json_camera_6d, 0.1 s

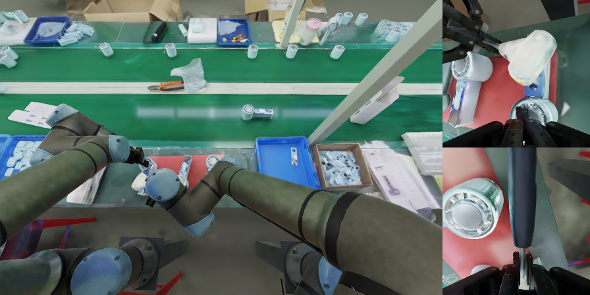R -249 162 685, -38 25 89, -37 84 -39, 9. L -314 65 724, 50 51 70, -87 27 42, 1. Camera 760, 0 -43 -90
{"right": {"position": [-0.249, 0.162, 0.685], "rotation": [0.850, 0.478, 0.223, -0.370, 0.842, -0.393], "gripper": 0.009}, "left": {"position": [-0.314, 0.065, 0.724], "rotation": [-0.028, 0.815, -0.579, -0.867, 0.268, 0.420], "gripper": 0.001}}

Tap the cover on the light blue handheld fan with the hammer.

{"right": {"position": [-0.248, 0.163, 0.686], "rotation": [0.851, 0.477, 0.218, -0.370, 0.841, -0.395], "gripper": 0.000}, "left": {"position": [-0.314, 0.065, 0.724], "rotation": [-0.029, 0.815, -0.579, -0.867, 0.268, 0.420], "gripper": 0.000}}
